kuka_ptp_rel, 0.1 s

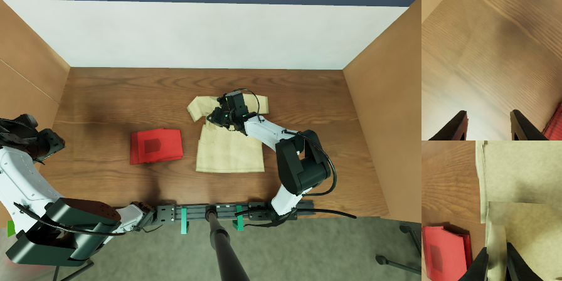R joints 24 112 66 -4 -28 43, 409 -1 82, 31 67 -68, -4 -70 -71, 12. L joints 51 87 80 -55 10 14, 250 525 232, 39 28 -88, 59 -81 1, 33. Camera 65 30 785, 32 -4 -95, -3 -100 4

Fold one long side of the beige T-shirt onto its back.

R: PTP_REL {A1 -2.72, A2 -0.11, A3 -2.49, A4 3.93, A5 -4.45, A6 1.03}
R: GRIP(0.0)
L: GRIP(33.1)
